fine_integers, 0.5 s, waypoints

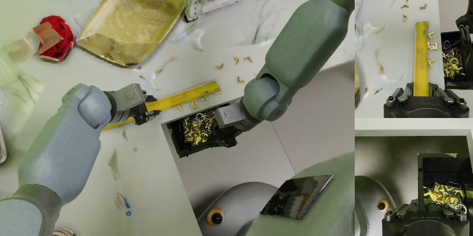R 299 -113 -74, 19 34 -92, 88 -48 0, 10. L 467 -80 14, -11 -53 -84, -87 46 -18, 31. Camera 190 147 978, 21 -23 -95, -75 -66 0
29878,-11294,-7422,-24894,-14863,-5024,1028,46726,-8033,1439,13323,-23518,6011,3102

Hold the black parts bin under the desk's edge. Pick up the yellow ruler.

29879,-11300,-7422,-24901,-14861,-5002,0,44531,-6751,1619,13043,-23566,5866,0
